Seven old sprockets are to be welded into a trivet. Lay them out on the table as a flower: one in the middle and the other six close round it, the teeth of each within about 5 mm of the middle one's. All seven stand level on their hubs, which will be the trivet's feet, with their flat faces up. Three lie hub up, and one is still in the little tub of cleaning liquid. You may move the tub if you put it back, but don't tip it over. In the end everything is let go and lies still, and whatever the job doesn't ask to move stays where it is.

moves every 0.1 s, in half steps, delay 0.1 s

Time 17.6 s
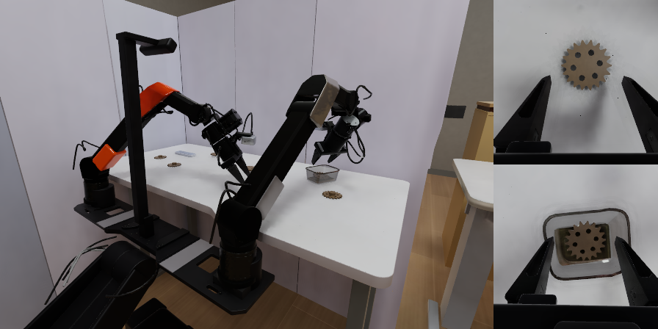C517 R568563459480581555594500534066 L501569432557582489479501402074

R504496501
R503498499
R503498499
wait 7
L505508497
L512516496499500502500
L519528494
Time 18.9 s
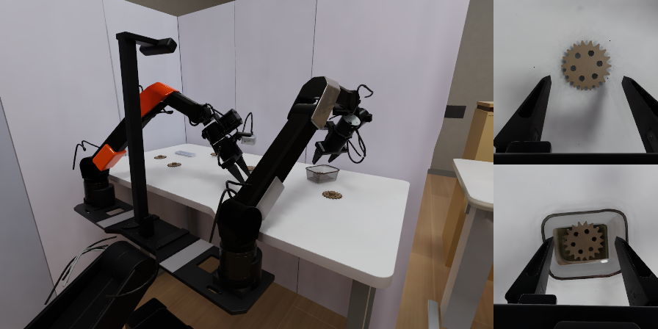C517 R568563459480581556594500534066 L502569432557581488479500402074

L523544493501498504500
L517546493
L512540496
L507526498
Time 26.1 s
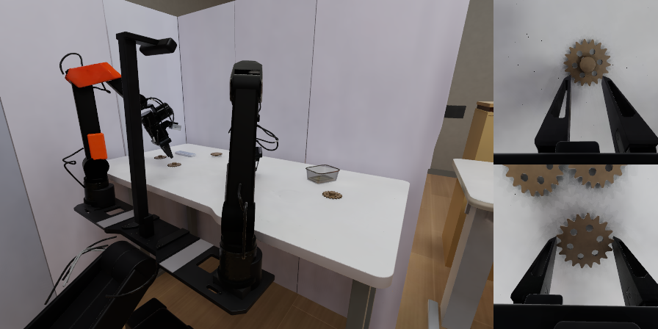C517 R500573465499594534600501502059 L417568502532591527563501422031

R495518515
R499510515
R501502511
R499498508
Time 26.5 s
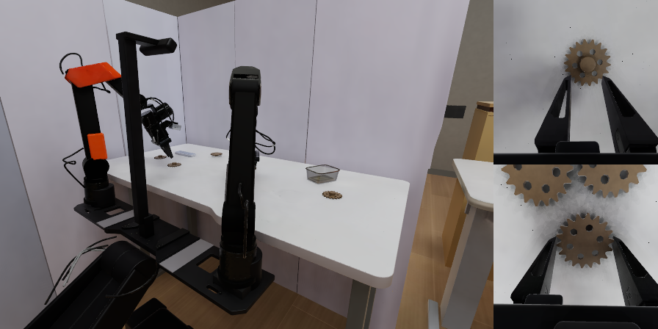C517 R498577467499594534600501502059 L417568502532591527563501422031

R501498504
hold
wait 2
R499498504 L504508501
R498498506 L507516504
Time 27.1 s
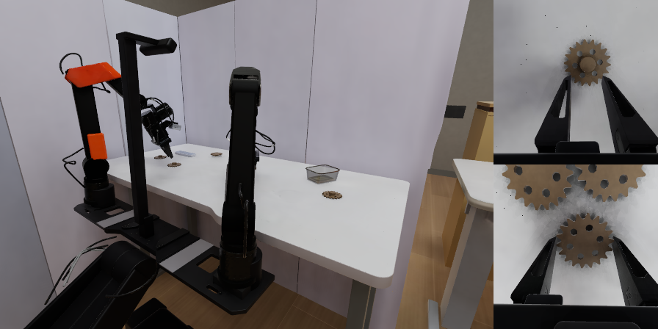C517 R498577468499594534600500502059 L418568503532591527563501422031

R497498509 L511532506
R496500513 L513544506
R495500515 L509542503
R496500513 L506534502495500503500
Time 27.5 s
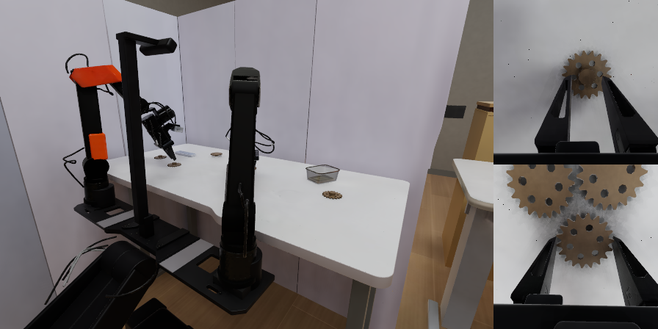C517 R498577470499594535600500502059 L420573504534590528563501422031

R497500509 L503520499
R498500506 L498512499
R499500504498500499514 L499508497497500501481
R499500502498500499508 L499506497497500501481
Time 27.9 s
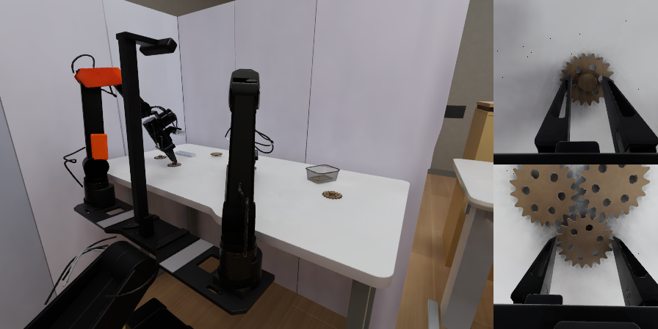C517 R497577471499594534600500502061 L421575504533590528563501422027

R500498500 L499506497497500501477
R499498496 L498506499497500501481
R500486494 L499502497497500501481
R501474492499502502500 L497496497499500502481
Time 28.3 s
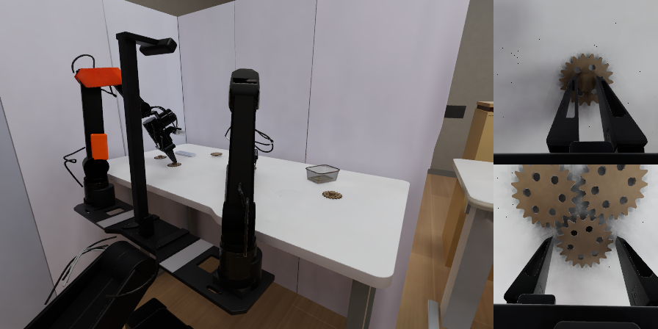C517 R497576471499594534600500502067 L421575504534590527563500422019

R496456499506508515500 L504480495493498496490
R492450506508514526500 L513466494486496491490
R486450516513526544506 L546452496470488475490
R480452527516536560506 L575440502458482461490
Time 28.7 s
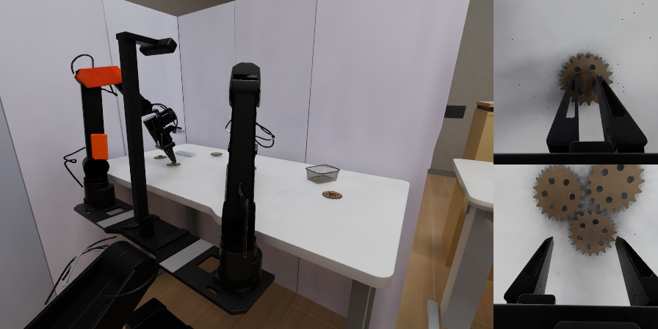C517 R494568472485591538598520491069 L424571501539591516565485426019

R481454532517540569500 L594442508446478453490
R481458532516542571500 L601452508436476451490
R482464528516540566500 L602458509436478451490
R481466525517536563500 L601462508440478452490
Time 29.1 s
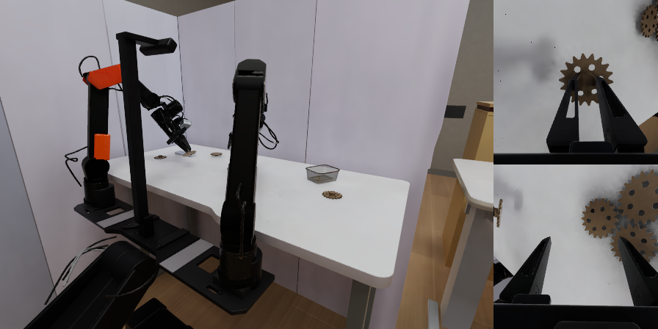C517 R489558479461573555574561472073 L441560501565576491562441449019

R482470521514532558500 L590468507444480458490
R484476518513528551500 L581472504452484461490
R484476518513526549500 L568478499460488468490
R482478515512526546500 L558482496467492472490
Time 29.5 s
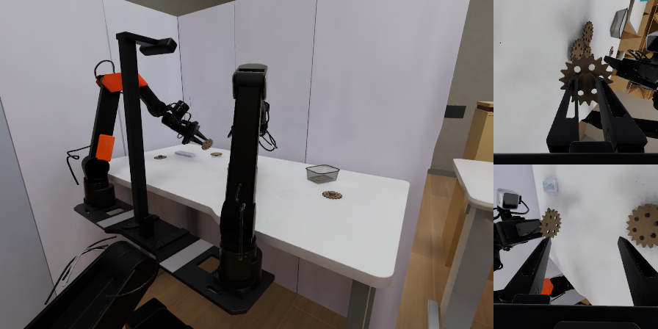C517 R485551485451548573534588466073 L459552502586546479544411487019

R480478515512524546500 L554482495469492473490
R478478516513524544500 L550484496470492475490
R481484519511522537500 L546488494473494478490
R478492520508518532500 L544488494477494480490
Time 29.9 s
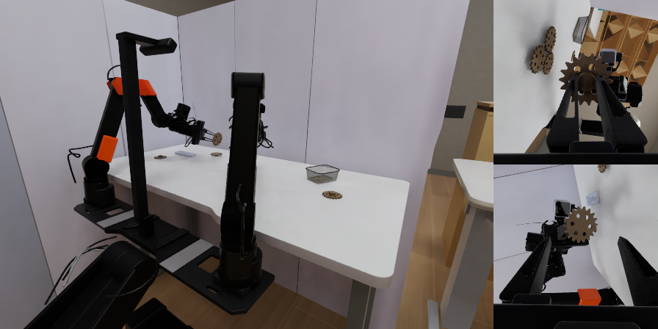C517 R482544490455521587493596473073 L470546502595522478525404515019

R483500520504510520500 L534492494484496484490
R484506516501504509500 L523498495489498490490
R492504510 L511500497496498494490
R496500505 L504500499
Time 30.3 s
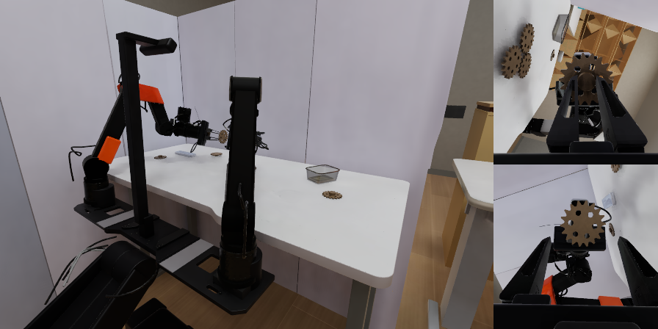C517 R479544493458516589483595475073 L475545501597512478517405524019

L503498499
L503494499
L502492501
L502492501
L500494500
L500496500
hold
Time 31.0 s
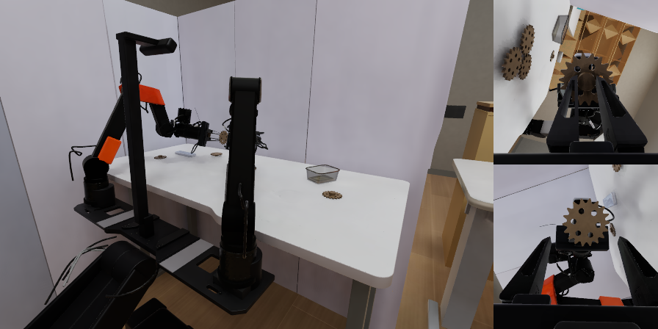C517 R479544493458516589483595475073 L475546501597512478517404524019

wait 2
R495502509502500501500
R489504520504500501500
R481510532506500500500
R477512539506498500500
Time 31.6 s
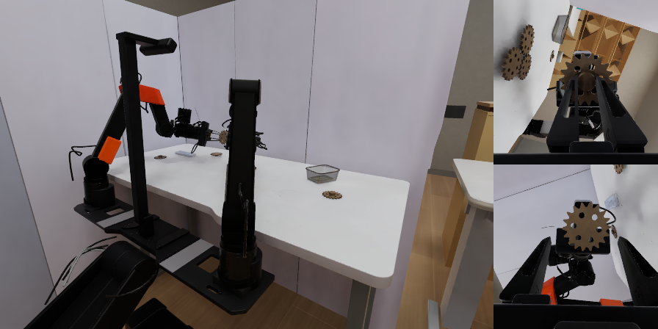C517 R478544496459513590482596478073 L475546501597512478517404524019

R478510533
R485504525503500499500
R491500514503500499471
R494498504503500499471
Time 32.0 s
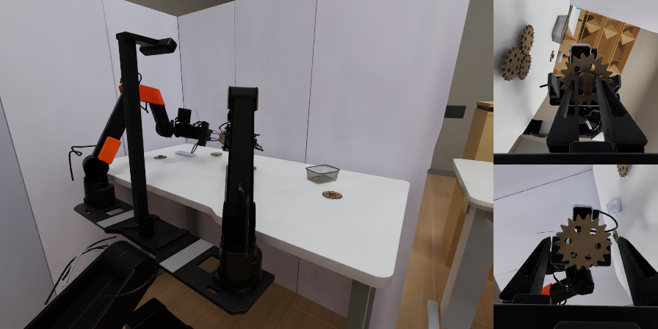C517 R476546501458512590482596479067 L475546501597512478517404524019

R497500501500500500482
R497500501500500500485
R498500499500500500485 L501500498499500502515
R498500499500500500485 L501500498499502502515
